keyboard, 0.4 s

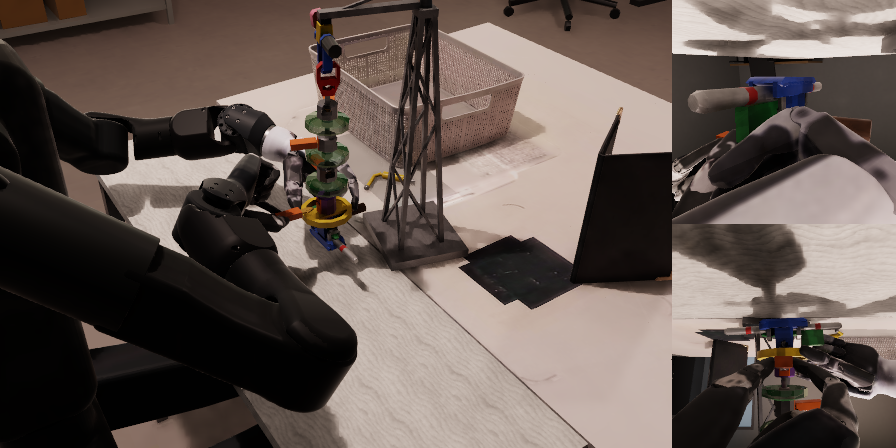R -82 586 844, 70 60 38, -48 1 87, 15, tips 6 98 169, 9 138 178, -12 101 122, -23 102 121, -37 101 123. L -23 598 887, 2 9 -100, 100 -3 2, 72, tips 29 91 164, 30 182 167, 30 111 106, 50 114 101, 65 118 97. Camera 683, -1 58 82, 100 1 0

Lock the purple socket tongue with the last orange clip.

R> f1 k1 l1 x15 L> x16
